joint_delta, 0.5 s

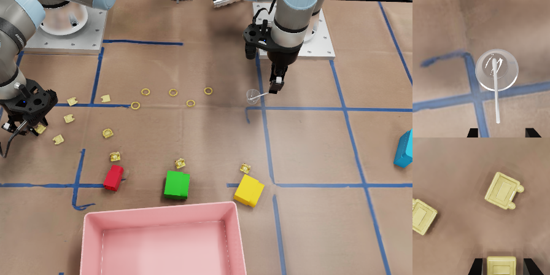R joints 71 -83 139 -147 -90 -80, 394 -372 15, 0 0 -100, 87 -49 0, 32. L joints -90 -75 -145 -50 93 100, 294 255 84, 2 5 -100, -98 18 -1, 36. Camera 866 16 804, -49 6 -87, 2 100 6

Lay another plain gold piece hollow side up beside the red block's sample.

R501503501498500501480 L500500500500500500501
